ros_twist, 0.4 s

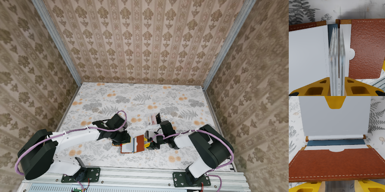R 183 -45 30, -3 88 -48, 100 3 0, 30. L 175 61 59, 1 -52 -85, 7 -85 52, 10. Camera -116 -40 837, 65 1 -76, 3 -100 1

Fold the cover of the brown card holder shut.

right_twist: {linear: {x: 0.000, y: 0.000, z: 0.000}, angular: {x: 0.00, y: 0.00, z: 0.00}}
right_gripper: {position: 0.030}
left_twist: {linear: {x: -0.001, y: 0.017, z: -0.018}, angular: {x: -0.34, y: 0.01, z: 0.00}}
left_gripper: {position: 0.006}
